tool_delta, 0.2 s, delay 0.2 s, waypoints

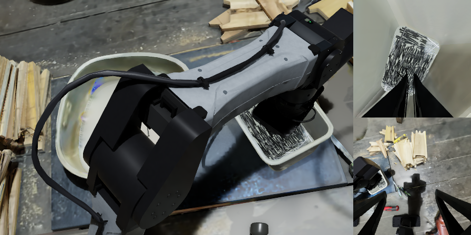R 288 403 251, 2 88 48, 100 1 -6, 98. L 64 670 306, -10 99 10, 65 -1 76, 13. Camera 719, -15 89 43, 99 17 0

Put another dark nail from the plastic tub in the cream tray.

R500500500 L499493509503500501499
